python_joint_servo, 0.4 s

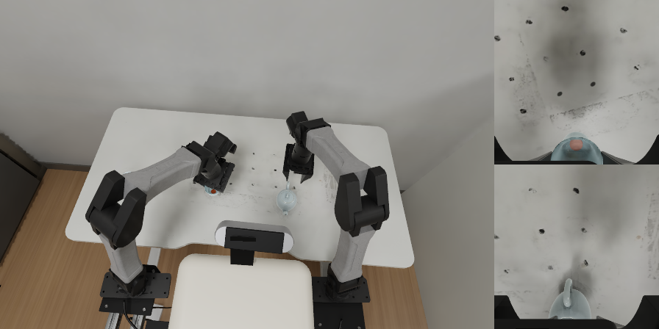R joints 17 112 91 -63 2 26, 333 -187 117, 9 -2 -100, -16 -99 0, 45. L joints -35 107 78 -44 -5 -13, 304 92 96, 28 -10 -96, -37 -93 -1, 53. Camera -95 -11 954, 50 -1 -87, 2 -100 3
right.servo_j([0.289, 1.961, 1.580, -1.106, 0.040, 0.450])
right.gripper.move(0.045)
left.servo_j([-0.612, 1.868, 1.356, -0.773, -0.082, -0.222])
left.gripper.move(0.053)

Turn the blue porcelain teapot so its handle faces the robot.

right.servo_j([0.313, 2.089, 1.716, -1.224, 0.005, 0.440])
right.gripper.move(0.044)
left.servo_j([-0.468, 1.765, 1.266, -0.753, -0.027, -0.063])
left.gripper.move(0.043)
